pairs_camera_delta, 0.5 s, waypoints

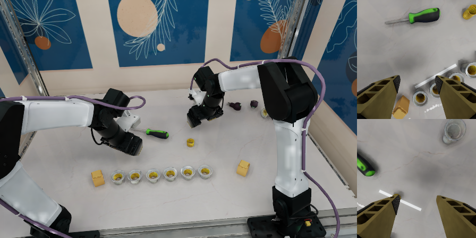R 89 11 938, -17 51 84, 86 -33 38, 67. L -175 96 813, 17 46 87, 91 27 -32, 68. Camera 676, 0 -77 -64

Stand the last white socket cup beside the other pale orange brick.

R: position x=-2 y=-93 z=+126 rotation rx=+4.0 ry=+6.1 rz=+7.8 grip=+1 | L: position x=+0 y=+0 z=+0 grip=+1
